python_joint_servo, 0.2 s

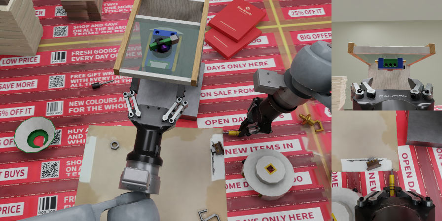R joints 20 37 -58 82 24 -31 -66, 528 -212 12, 6 33 -94, 99 -16 0, 11. L joints 2 -53 60 -114 -42 -15 -66, 565 -15 259, 92 -27 27, -28 -96 0, 79. Camera 126 24 840, 51 -6 -86, -11 -99 0
right.servo_j([0.349, 0.643, -1.015, 1.433, 0.419, -0.547, -1.155])
right.gripper.move(0.011)
left.servo_j([0.044, -0.930, 1.042, -1.995, -0.729, -0.257, -1.158])
left.gripper.move(0.079)

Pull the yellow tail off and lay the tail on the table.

right.servo_j([0.349, 0.645, -1.016, 1.430, 0.419, -0.546, -1.155])
right.gripper.move(0.023)
left.gripper.move(0.080)
